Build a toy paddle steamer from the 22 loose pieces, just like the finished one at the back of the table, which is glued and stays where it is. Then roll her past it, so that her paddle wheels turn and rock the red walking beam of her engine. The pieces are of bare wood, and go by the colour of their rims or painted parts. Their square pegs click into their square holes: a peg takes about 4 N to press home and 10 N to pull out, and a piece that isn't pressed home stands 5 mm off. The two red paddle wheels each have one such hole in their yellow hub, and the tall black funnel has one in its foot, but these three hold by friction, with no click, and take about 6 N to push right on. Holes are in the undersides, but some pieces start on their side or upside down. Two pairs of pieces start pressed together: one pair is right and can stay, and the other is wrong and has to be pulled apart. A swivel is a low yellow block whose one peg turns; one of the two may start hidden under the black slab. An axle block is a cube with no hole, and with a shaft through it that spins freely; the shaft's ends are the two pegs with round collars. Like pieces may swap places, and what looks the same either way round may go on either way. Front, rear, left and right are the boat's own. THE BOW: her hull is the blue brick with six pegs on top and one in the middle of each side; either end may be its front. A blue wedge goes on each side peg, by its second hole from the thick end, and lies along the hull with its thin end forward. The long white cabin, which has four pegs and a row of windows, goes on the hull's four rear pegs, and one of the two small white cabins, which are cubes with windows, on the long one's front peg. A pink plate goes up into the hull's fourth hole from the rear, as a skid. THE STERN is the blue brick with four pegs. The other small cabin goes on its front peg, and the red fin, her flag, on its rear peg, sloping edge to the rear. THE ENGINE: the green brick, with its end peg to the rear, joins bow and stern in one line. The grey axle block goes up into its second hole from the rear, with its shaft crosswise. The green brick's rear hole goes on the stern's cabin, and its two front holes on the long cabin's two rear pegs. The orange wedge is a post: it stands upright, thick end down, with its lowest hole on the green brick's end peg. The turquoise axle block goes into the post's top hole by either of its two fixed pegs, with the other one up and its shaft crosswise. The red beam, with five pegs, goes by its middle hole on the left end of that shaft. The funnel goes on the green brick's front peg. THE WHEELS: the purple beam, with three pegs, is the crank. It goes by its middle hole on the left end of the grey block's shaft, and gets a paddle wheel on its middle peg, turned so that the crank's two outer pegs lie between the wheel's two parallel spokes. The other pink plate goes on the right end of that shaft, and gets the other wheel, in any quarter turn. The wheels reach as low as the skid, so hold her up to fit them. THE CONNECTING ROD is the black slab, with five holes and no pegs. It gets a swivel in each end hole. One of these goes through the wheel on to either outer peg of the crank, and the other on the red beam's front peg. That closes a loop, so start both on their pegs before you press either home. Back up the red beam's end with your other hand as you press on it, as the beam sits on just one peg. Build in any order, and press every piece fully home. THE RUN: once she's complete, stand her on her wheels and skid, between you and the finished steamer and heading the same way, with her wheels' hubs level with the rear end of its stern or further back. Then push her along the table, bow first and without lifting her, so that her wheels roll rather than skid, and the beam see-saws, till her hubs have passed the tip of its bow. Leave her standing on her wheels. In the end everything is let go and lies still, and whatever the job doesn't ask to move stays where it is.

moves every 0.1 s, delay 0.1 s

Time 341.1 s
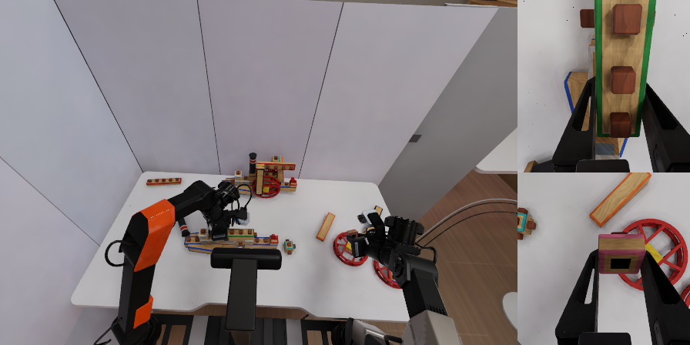C546 R581658338484571569597500523031 L479682348520598501506500400032

L493490506497503496490
L493494508499501496490
L494499510502498497490
L496500506503499498490
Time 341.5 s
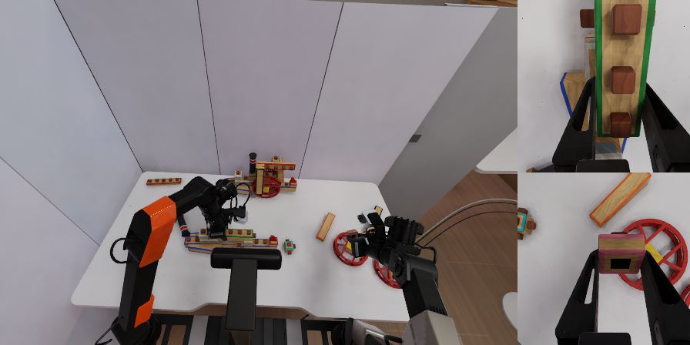C546 R581658338484571569597500523031 L478682348523597495502494400032

L496498505
L497498504
L497498504
L497498504
